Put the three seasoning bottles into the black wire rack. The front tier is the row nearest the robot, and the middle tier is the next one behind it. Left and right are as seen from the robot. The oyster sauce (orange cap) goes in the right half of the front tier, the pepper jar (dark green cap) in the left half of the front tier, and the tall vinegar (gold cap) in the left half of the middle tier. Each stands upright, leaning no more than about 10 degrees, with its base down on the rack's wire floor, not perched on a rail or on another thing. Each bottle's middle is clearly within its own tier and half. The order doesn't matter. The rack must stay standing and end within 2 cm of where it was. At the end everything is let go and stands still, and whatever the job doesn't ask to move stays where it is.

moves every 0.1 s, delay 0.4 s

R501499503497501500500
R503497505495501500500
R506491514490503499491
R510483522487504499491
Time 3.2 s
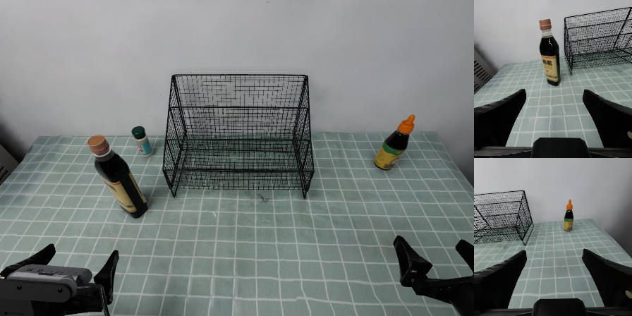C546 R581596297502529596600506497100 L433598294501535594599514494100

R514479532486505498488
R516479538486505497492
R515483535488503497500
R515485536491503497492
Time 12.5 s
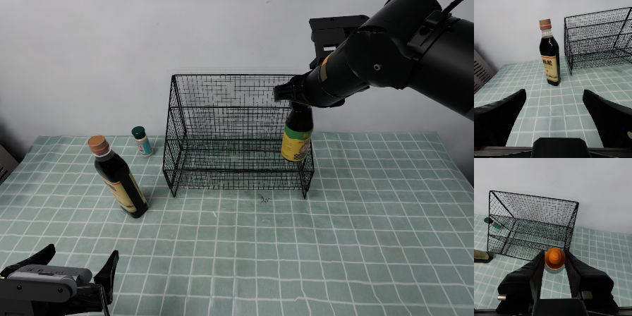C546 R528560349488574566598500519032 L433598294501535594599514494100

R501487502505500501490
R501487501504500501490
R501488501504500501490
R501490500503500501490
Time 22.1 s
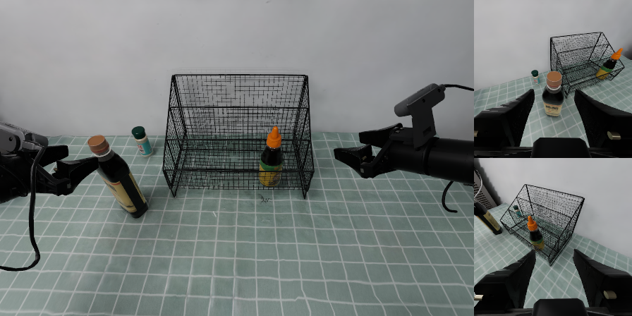C546 R552576336448550570580500560066 L428574328538543581590500457070

L503501506
L505502512501499500500
L509505523
L512507531
L511507530
L508505524
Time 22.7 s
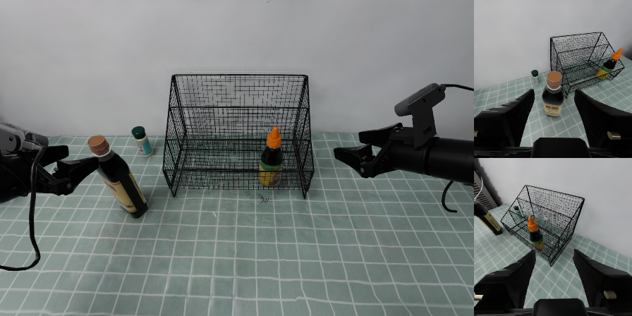C546 R552575337448550570580500560066 L429574329539543581590499457070

L504503515
L502501509
L500500504501500502460
L500500502501500502460
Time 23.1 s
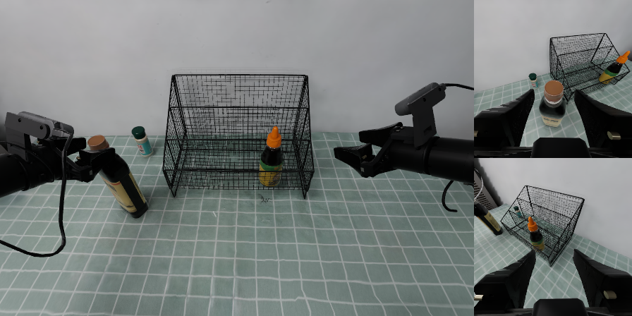C546 R552575337448550570580500560066 L433577338538543582591499458070

L500500502501500502460
L500500502501500502465
L500500501501500501466
L499500501501500501466
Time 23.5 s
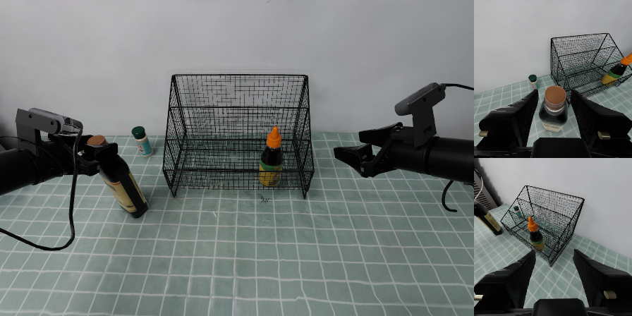C546 R552575337448550570580500560066 L433577340538543582591499458035

L499500501500500501466
L500496500500498500490
L500492500499497499490
L503483498499494498490
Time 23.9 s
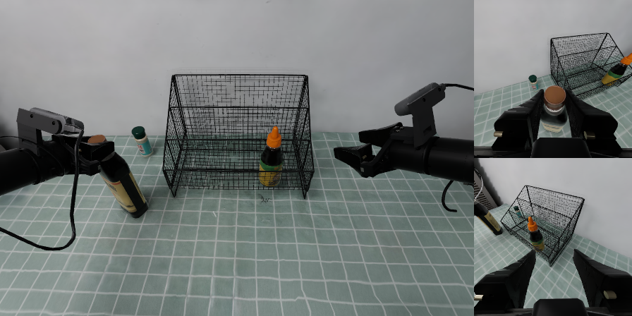C546 R552575337448550570580500560066 L433577340538543582591500458035

L507474495499493498490
L513465492500493498490
L518457490502495498490
L521451489505496499490
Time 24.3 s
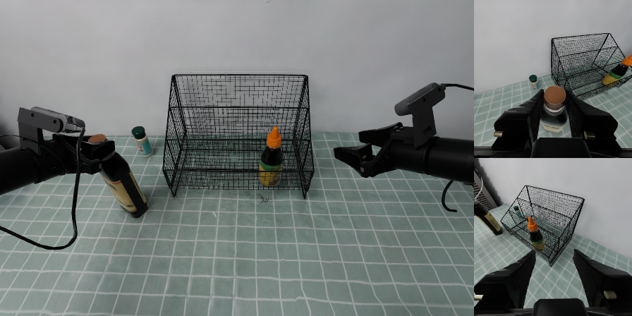C546 R552575337448550570580500560066 L433577341536544582592498461035

L520450488506497499490
L518452489505497500490
L516453490505497500490
L514453492506496501490
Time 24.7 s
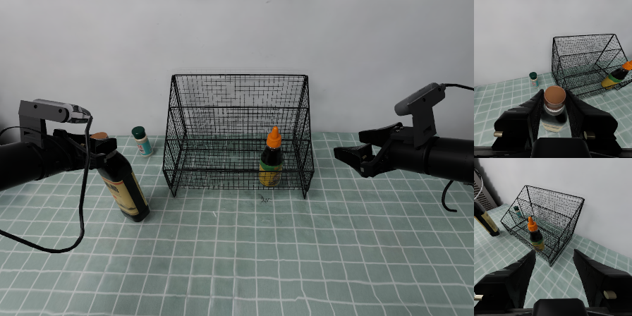C546 R552575337448550570580500560066 L438572338531548582594497467035

L513452493506496501490
L512451494506496501490
L511449496507496500490
L513448498507496500490
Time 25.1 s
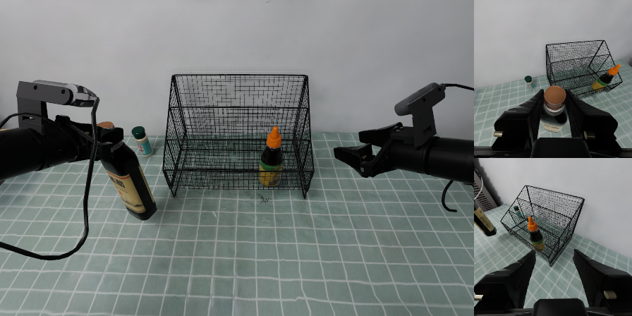C546 R552575337448550570580500560066 L446563334531549581594497466035

L515448499506497499490
L516448502505496498490
L516449506504495498490
L516451513504494498490
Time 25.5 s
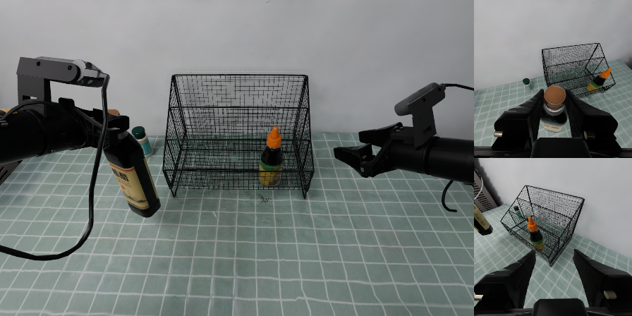C546 R552575337448550570580500560066 L451556333529551581594498467035

L516450517505492498490
L518448524507490499490
L520446529509489499490
L523442535512487498490
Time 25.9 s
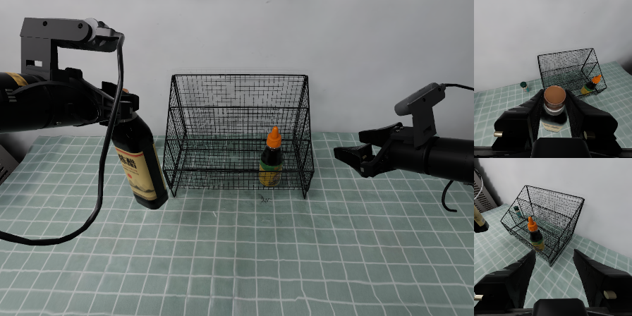C546 R552575337448550570580500560066 L458546334528554579595497468035

L526440537514486498490
L529438533516485498490
L530436527517484497490
L516446515515488497490
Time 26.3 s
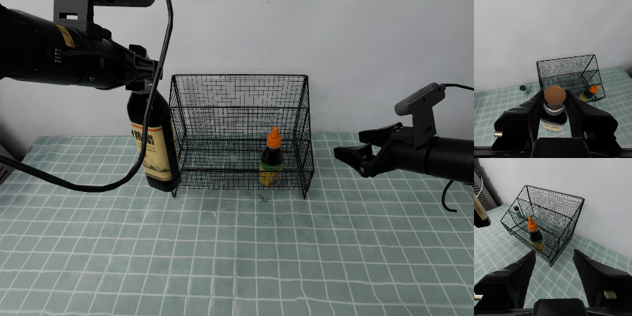C546 R552575337448550570580500560066 L467538343520556580597499477035

L502457505513493497490
L492466499511496497490
L488469498510497498490
L488468499510498498490
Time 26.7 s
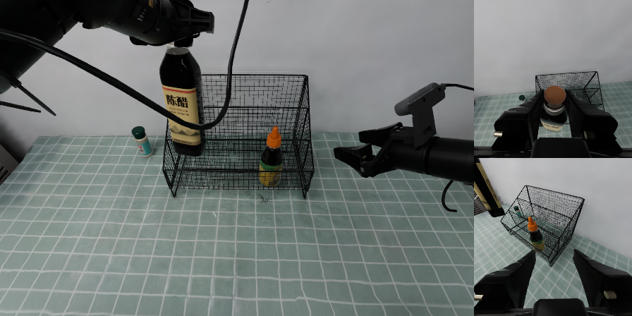C546 R552575337448550570580500560066 L480529354508550586599502490035

L489468499510498498490
L492471499509499498490
L494477498507500498490
L497484498505500498490
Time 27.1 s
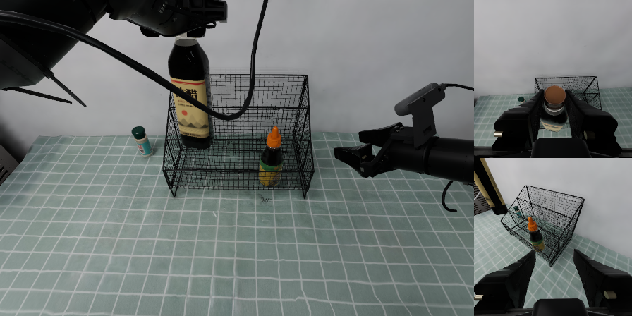C546 R552575337448550570580500560066 L480528354506550587600502492035

L499491499503500499490
L500497500
hold
hold
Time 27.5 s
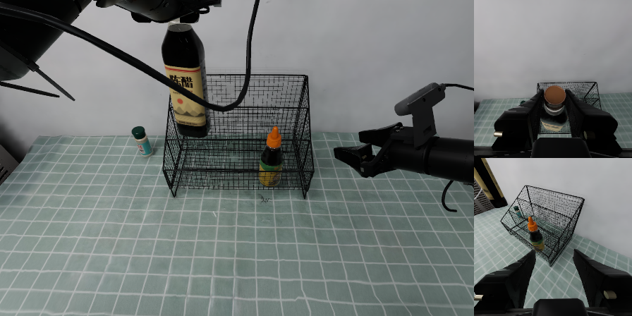C546 R552575337448550570580500560066 L479521354506543590600501493035

hold
L501503509500499500490
L500506517500497500490
L501511530500496499490
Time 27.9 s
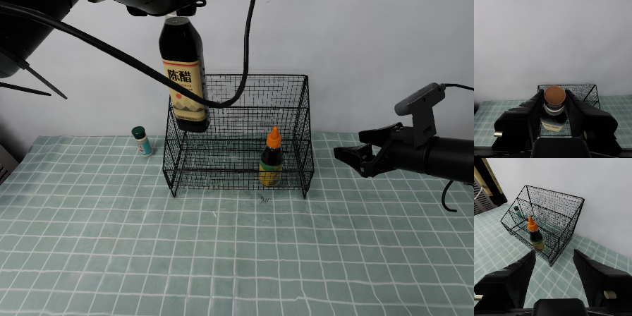C546 R552575337448550570580500560066 L478520354505542590600501494035

L501519539499494500490
L501521540499494500490
L501527537498493500490
L501531535498493500490
L500524525499494500490
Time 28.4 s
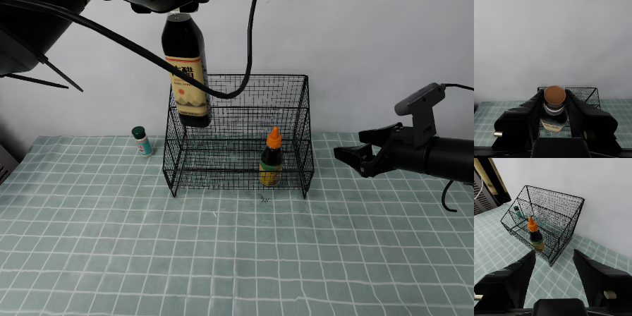C546 R552575337448550570580500560066 L478522362502541591600500498035

L499526516499496500490
L499528508500497500490
L498536504
L498543502
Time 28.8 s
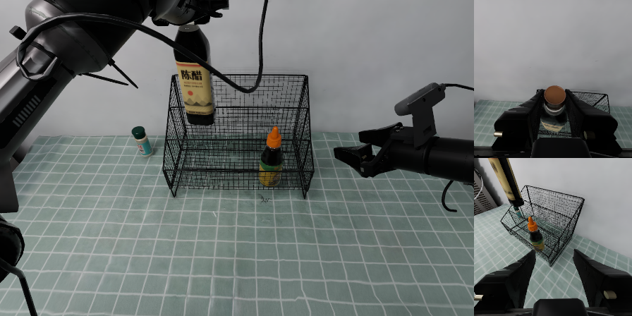C546 R552575337448550570580500560066 L479530372496543590600500504035

L498532500
L498531499
L497532498
L497535497
